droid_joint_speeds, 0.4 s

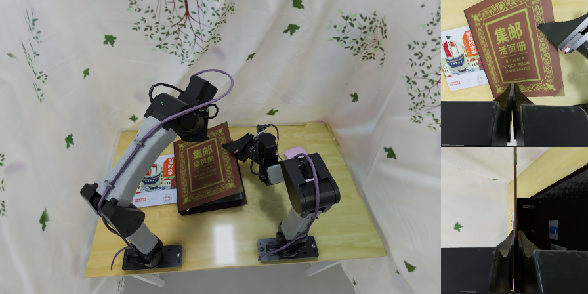R joints 11 94 29 50 -28 67, 367 -50 128, 75 63 -23, 1 -35 -94, 4. L joints -39 93 112 -79 -16 -24, 284 42 304, 55 -9 -83, -18 -98 -1, 0. Camera -169 -17 908, 56 -1 -83, -6 -100 -3

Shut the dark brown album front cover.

[-0.01, 0.01, 0.00, 0.02, -0.01, 0.00, 1.00, 0.00, 0.00, 0.00, 0.00, 0.00, 0.00, 1.00]
